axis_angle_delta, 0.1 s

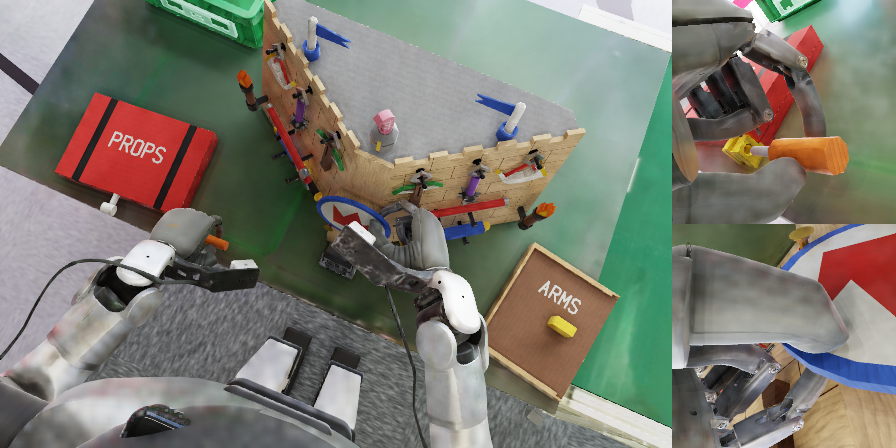R 395 -19 189, -4 72 -70, 99 -7 -13, 5, tips 96 108 119, 77 134 114, 44 105 59, 26 112 67, 5 111 69. L 284 246 42, 0 -1 -100, -100 -1 0, 16, tips 46 -109 135, 37 -146 128, 12 -108 69, -7 -113 76, -29 -111 74. Camera 183 -33 974, 22 9 -97, 36 -93 0

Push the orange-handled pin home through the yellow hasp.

right rotation: 0.32 0.26 -0.91 0.1; gripper: 0.0; ring: 0.0 0.0 0.0
left position: 0.0 0.1 -0.1; rotation: 0.56 0.59 0.58 0.3; gripper: 0.0; thumb: 0.0 0.0 0.0; index: 0.0 0.0 0.0; little: 0.0 0.0 0.0
